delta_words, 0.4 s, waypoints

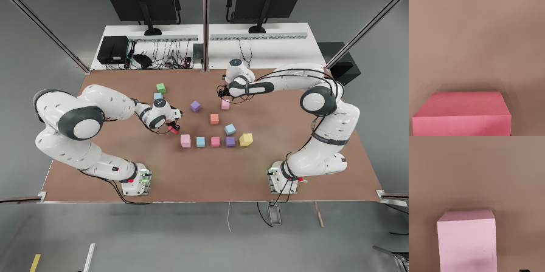R 181 920 665, 0 100 0, 100 0 -10, 85. L -245 997 447, 1 100 0, 86 -1 -51, 56. Camera 1031, 0 93 36, 100 0 0

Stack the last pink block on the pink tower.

R right 1 away 1 open 1 L right 1 up 98 away 3 tipleft 1 close 41
